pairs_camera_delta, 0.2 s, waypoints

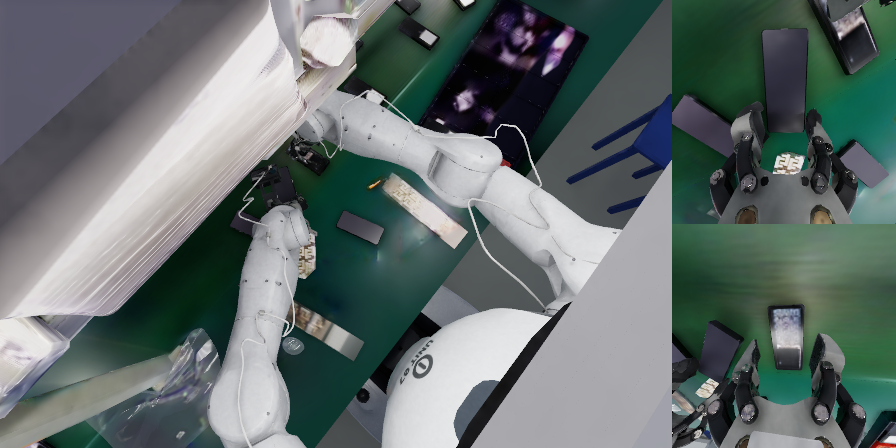R -94 -209 970, -25 9 96, 62 -75 23, 72. L -127 -57 943, -7 -31 95, 95 -32 -3, 55. Camera 952, 0 -20 -98

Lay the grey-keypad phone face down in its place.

R: position x=-2 y=-1 z=+3 rotation rx=+2.7 ry=+3.4 rz=-1.5 grip=-1 | L: position x=-2 y=+1 z=+7 rotation rx=-2.4 ry=-4.5 rz=+1.4 grip=-19
